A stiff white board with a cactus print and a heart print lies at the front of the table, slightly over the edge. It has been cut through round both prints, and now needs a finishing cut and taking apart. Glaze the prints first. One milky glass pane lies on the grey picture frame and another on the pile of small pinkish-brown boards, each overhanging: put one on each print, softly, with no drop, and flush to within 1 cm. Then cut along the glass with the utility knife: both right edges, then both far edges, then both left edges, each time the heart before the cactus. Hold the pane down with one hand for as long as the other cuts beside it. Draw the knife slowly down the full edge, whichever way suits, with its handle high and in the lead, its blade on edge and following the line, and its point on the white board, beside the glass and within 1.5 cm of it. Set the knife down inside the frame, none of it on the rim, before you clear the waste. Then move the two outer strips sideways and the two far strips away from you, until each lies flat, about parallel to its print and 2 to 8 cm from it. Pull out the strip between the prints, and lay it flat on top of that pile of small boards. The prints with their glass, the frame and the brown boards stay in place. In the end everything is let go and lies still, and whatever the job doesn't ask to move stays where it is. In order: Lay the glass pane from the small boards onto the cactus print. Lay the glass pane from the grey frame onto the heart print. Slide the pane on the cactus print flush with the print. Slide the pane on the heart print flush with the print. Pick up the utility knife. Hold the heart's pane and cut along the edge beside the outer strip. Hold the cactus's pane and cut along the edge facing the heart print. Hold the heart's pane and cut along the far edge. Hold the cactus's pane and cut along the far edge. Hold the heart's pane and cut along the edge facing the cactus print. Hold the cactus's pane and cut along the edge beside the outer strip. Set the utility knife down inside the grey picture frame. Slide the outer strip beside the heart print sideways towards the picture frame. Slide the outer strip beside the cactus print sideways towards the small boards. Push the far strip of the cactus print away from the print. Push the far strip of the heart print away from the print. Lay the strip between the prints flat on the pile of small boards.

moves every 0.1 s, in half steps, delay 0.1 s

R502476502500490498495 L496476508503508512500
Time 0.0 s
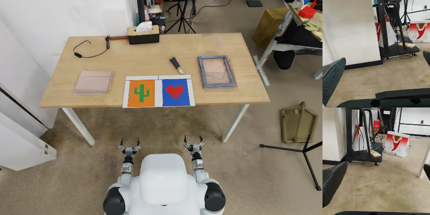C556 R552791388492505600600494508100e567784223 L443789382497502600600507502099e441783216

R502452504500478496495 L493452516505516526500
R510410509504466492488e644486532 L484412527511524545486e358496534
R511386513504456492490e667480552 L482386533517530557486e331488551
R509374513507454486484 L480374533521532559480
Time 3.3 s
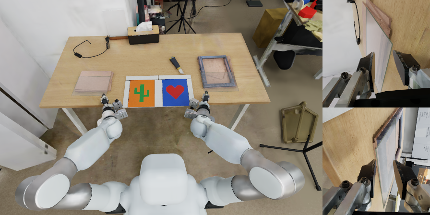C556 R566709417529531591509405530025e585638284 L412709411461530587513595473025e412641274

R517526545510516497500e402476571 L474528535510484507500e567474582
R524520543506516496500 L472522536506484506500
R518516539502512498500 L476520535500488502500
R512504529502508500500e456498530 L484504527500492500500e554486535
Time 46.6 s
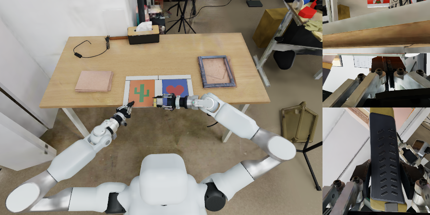C556 R485700392404522518500561421038e625682319 L458716407543524587411500545000e370684270

R500512464
R500510464
R500512464
R499512474
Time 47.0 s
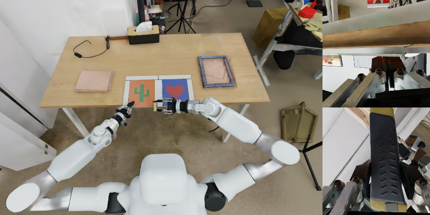C556 R486700385404522518499562421038e628684315 L458716407543524587411500545000e370684270

R499512478
R499510480
R499510480
R499508482
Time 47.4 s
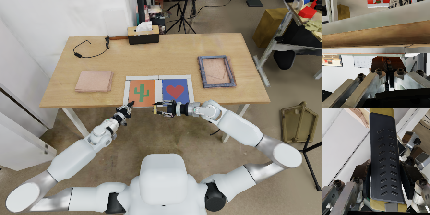C556 R486700382404522518499562421038e629685313 L458716407543524587411500545000e370684270

R499508484
R499508486
R499506486
R499506488
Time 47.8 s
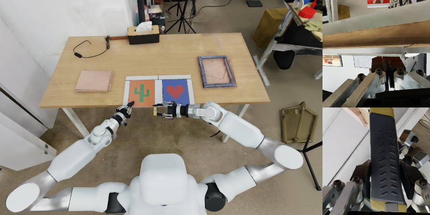C556 R486700380404522518499562421038e630685312 L458716407543524587411500545000e370684270

R498504492
R498504494
R498506496
R500506496
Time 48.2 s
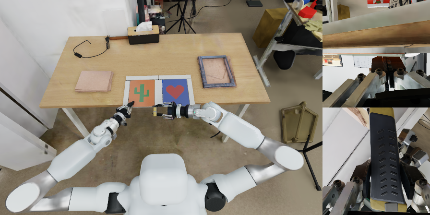C556 R486700379404522518500561421038e630685311 L458716407543524587411500545000e370684270

R500506496
R500500500
hold
hold
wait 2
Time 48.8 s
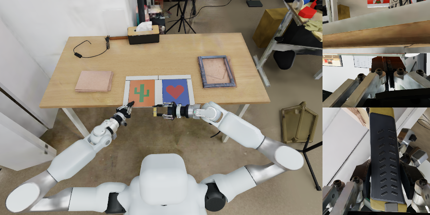C556 R486700379404523517500561421038e630685311 L458716407543524587411500545000e370684270

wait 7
R500482500
R500462500
R515442527502516502490 L502492498
R529432558500530504490 L502480498
R544450581498544504490 L532474500
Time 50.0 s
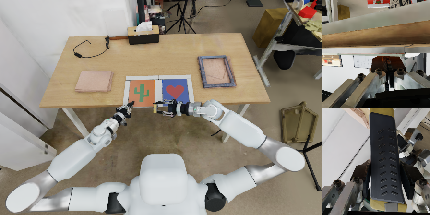C556 R487694383406524524495559420038e630683310 L458716406543525587410501544000e370683271

R553474597498554504490 L564466502504498500500
R553488595496554504490 L590476501504496500500
R551492595494554504490 L602490498
R551490597496554504490 L606496496502498500500
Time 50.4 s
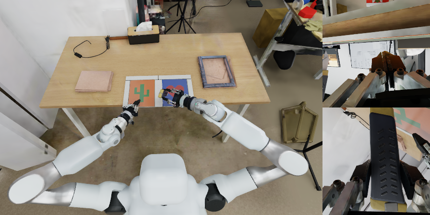C556 R500689407425524561459555427038e629680308 L472713407540525588409501541000e380668281

R551492595498554504490 L604494500
R553490595498554506490 L608494498502498500500
R552490599498554506490 L602492500502496498500
R554488601498556508490e432434536 L606488498504498498500e588458577
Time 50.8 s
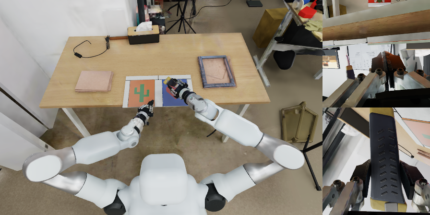C556 R510689424450525583434551445038e622673312 L490713407536525590407501537000e395655295

R554488601498556508490e418432539 L604488500504496498500
R558486601500556506490 L606488500
R560486604500556508490 L606488500502498498500
R549506587500546508490 L588494503502496498500
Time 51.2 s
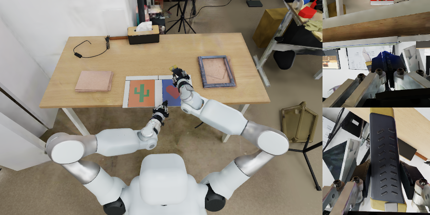C556 R521689445486526596415546475038e606662322 L509714407533524591406500534000e414647309

R540518572502538506490 L578500502504498496500e565508560
R524532539500522502490 L542506502e523522553
R507534514502506500490 L520514499
R506522502 L506506498
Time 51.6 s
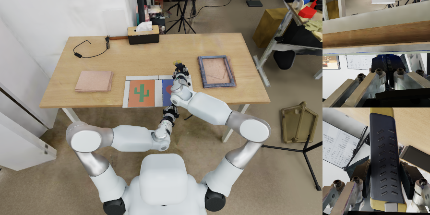C556 R527694457506526596410544494038e595660331 L521716408531522592405500532000e425648320

R504520500 L506506496e487522525
R504504500 L506504496e485522523
R504500500 L506506496
R504500500 L504504496
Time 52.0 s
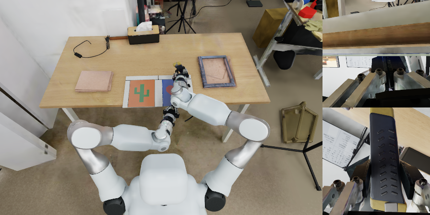C556 R527697457506526597410544494038e595661332 L521716408531521593405501532000e424651323

R504500500 L504504496
R504500500 L504504496
L504504496
L504504496
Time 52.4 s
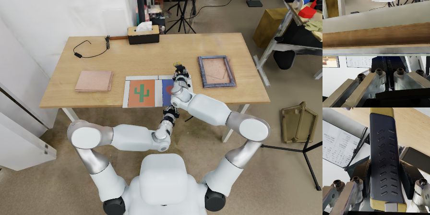C556 R528697457506525597410544494038e595661332 L521716408531521593405501532000e424651323

L504504496
L504504496
R500502500 L504504496
R498504502 L504504496
R496504502 L504504496
R492502502 L504504496
R484502501 L504504496
R476502499 L504504496
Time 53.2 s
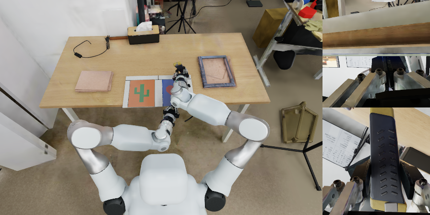C556 R527697457507525597410544495038e594661333 L521716408531521593405501532000e424651323

R466502498 L504504496
R460502500 L504504496
R458502500 L504504496
R458502500 L504504496
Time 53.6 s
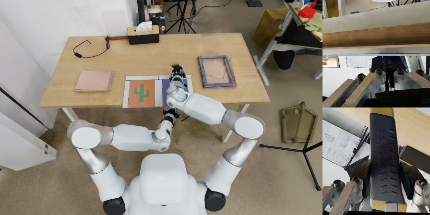C556 R521697457507525597410544495038e589660335 L521716408531521593405501532000e424651323

R458500498 L504504496
R458502498 L504504496
R458502500 L504504496
R460500500 L504504496
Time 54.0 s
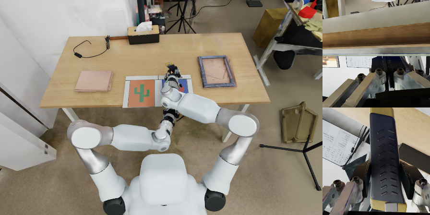C556 R515697457507525597410544495038e584659337 L521716408531521593405501532000e424651323

R460500500 L504504496
R460500500 L504504496
R458500498 L504504496
R458500498 L504504496
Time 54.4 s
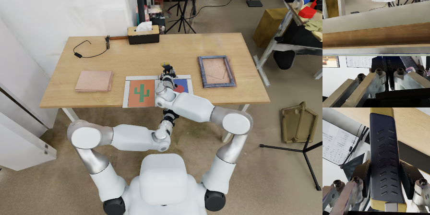C556 R507697457507525597410544495038e578659339 L521716408531521593405501532000e424651323

R458500500 L504504496
R460504500 L504504496
R460506500 L504504496
R458508498e477518523 L504504496
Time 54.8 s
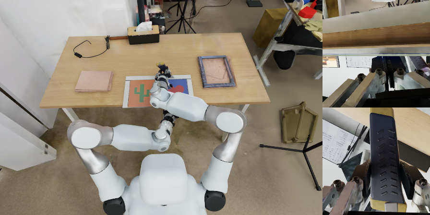C556 R501697457507525597410544495038e573659341 L521716408531521593405501532000e424651323

R458508498e479522525 L504504496
R456508498 L504504496
R456506498 L504504496
R460506498 L504504496
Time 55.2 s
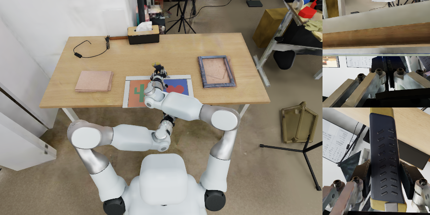C556 R494697457507524597410544495038e569661344 L521716408531521593405501532000e424651323

R470506498 L504504496
R474504497e489516515 L504504496
R476504497e493518518 L504504496
R476504499 L504504496
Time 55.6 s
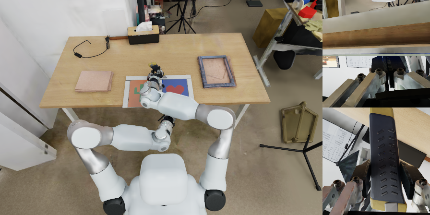C556 R490697457507525597410544495038e565663346 L521716408531521593405501532000e424651323

R476504497 L504504496
R480504497 L504504496
R482502497 L504504496
R482502499 L504504496
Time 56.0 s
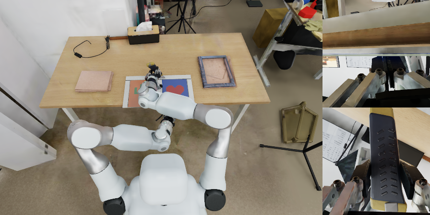C556 R487697457507525597410544495038e563664348 L521716408531521593405501532000e424651323

R484502497e495514512 L504504496
R488502497e499514512 L504504496
R494502500 L504504496
R494502500 L504504496
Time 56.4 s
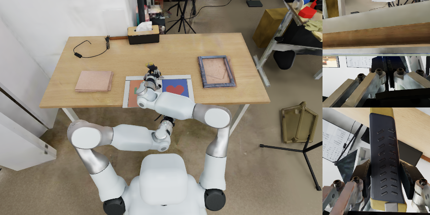C556 R486697457507525597410544495038e563665349 L521716408531521593405501532000e424651323

R496502500 L504504496
R496502500 L504504496
R500500500 L504504496
L504504496
L504504496
L504504496
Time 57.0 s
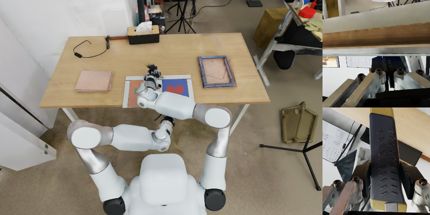C556 R485697457506525597410544494038e563665348 L521716408531521593405501532000e424651323

L504504496
L504504496
L504504496
L504504496
L504504496
L504504496
L504504496
L504504496
R500482500 L504504496
R500466500 L504504496
R500440492502490500490 L500492496
R503422482502480498490 L494480494e464520506
R510446469500466496490 L447474479e413526479
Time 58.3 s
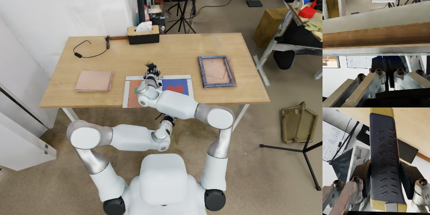C556 R485689455499527596412545486038e570664345 L520716407531523592405500532000e417653321

R506478456500454494490 L406474467498500494500
R511502451498452492490 L398478470490502469514
R507500448500452492490e603500444 L411476481483504445511
R507498450500450494490e592500439 L422480494476502433521
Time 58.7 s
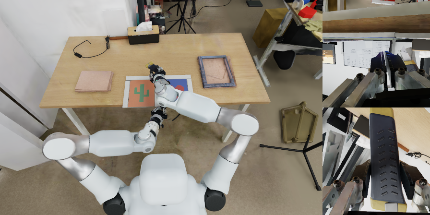C556 R485688446470529591422548459038e589664339 L502712403535523591407516532006e396662312

R513496453502452492490 L438482498474504428514
R517498455502454492490 L442476503472504428521
R513498455502452492490 L438474504468502428515
R512496457504452494490 L435468508466502430521
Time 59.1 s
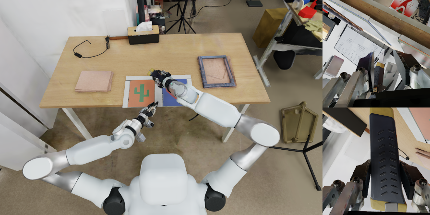C556 R486689433437532571450553431038e606667328 L487710402551521584433571522034e371690297

R516494461504452494490e537518476 L433468510464502432515
R516494461504452494490e525514483 L439466515460502434518
R520492465506454494490 L449464515460502436512
R518492467506454494490 L473458520457500437510
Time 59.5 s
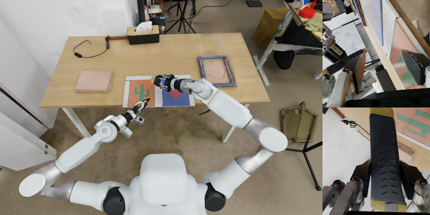C556 R487690421417535543482557420038e613671326 L478707402564519575476597496056e364703287

R518498469506454494490 L495458524453502439505
R518496469508454496490 L517454525453504443500
R514496467508454496490 L522454527451504445500
R512496469508456496490 L525454525451504449500
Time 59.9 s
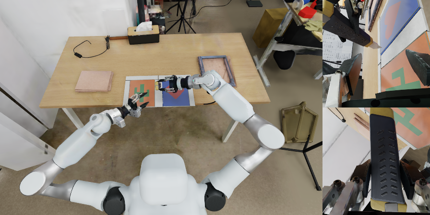C556 R490691412408537515511559420037e613675329 L481702405573517566512592463060e365703289

R510494471508458498490 L523458525451502453500
R507492482506470500490 L513468521464500468500
R504492494506482500490 L505478516479500483500
R502492500504492500490 L499484510492500492500
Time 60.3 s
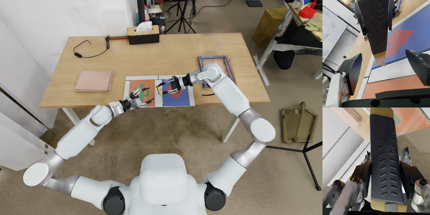C556 R492692405408539491533562429037e608677336 L486697408580515559534569436060e367699296

R500492506 L498488506
R500494506 L496488504
R500494504 L496488504
R500494502 L496488504
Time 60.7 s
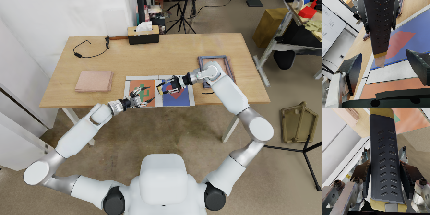C556 R492692405409539490535562430037e607677337 L486696408580515558535567434060e367699297

R500494502 L498492502
R500494504 L498494502
R500496504 L498496502
hold
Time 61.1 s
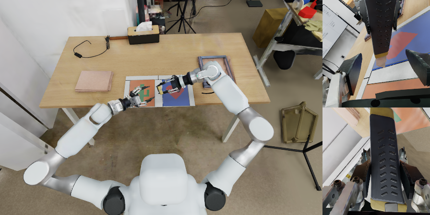C556 R492691406408539490534563430037e607677337 L486695409580514558535567435060e368698297

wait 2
L512502509498498502500
L523504517
L541508526500498502500
L548512537498496504500
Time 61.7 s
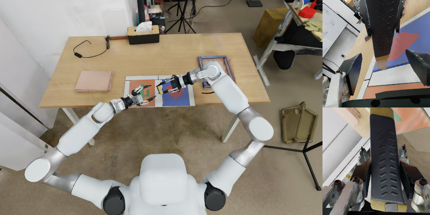C556 R492691406408539490534563430037e607677337 L489695411579515559536567435060e369697300

L546516531
L535510526
L519510521
L513508513
